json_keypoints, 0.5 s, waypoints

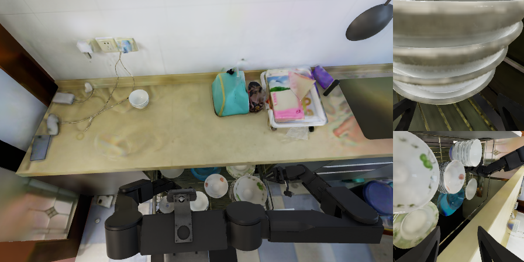R 215 -413 3, 4 78 -62, 4 62 78, 45. L 159 -13 -303, -56 -77 -32, -82 57 4, 100. Camera -11 -49 1021, 46 -2 -89, -7 -100 -1
{"right": {"points": [210.4, -506.4, 77.4, 213.7, -432.7, -22.6, 216.3, -392.5, 28.0]}, "left": {"points": [226.1, 79.1, -265.3, 110.4, 21.3, -301.0, 208.5, -47.6, -305.7]}}

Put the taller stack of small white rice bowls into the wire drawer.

{"right": {"points": [209.5, -507.3, 77.5, 213.2, -434.2, -23.1, 215.8, -393.2, 28.3]}, "left": {"points": [244.6, 78.2, -253.9, 131.4, 16.7, -291.2, 231.2, -49.9, -291.6]}}
